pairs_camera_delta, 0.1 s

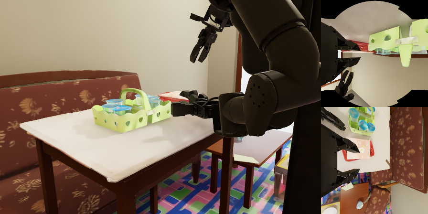R 183 -231 1163, -34 79 51, 67 -18 72, 66. L 95 -36 981, -34 -21 92, -1 -97 -23, 27. Camera 272, -1 -97 -23

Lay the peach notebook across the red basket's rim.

R: position x=+0 y=+0 z=+0 grip=+1 | L: position x=-7 y=-17 z=-39 rotation rx=+0.0 ry=+0.4 rz=+0.1 grip=+14
